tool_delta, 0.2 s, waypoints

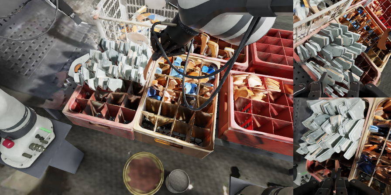R 31 394 411, -48 86 15, 87 48 3, 4. L -252 354 556, 58 80 -11, 42 -42 -80, 43. Camera 718, 0 85 53, 100 0 0

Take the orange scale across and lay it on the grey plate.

R516482511506500507497 L516524496493503509501
